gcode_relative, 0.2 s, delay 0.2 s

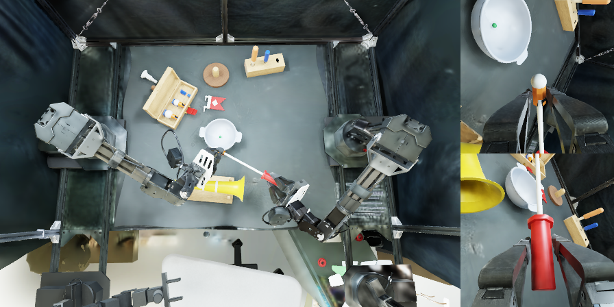R -157 -146 162, 74 58 -34, 60 -33 73, 21. L -69 16 162, 68 -44 -59, 51 -29 81, 15. Camera -266 -8 1058, 21 -1 -98, -1 -100 1

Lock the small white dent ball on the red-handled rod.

T1 G91 G1 X0.9 Y1.0 Z-0.2 A-0.1 B0.0 C-0.1 S0.0
T2 G91 G1 X0.1 Y1.0 Z-0.5 A-0.2 B0.1 C0.0 S31.2
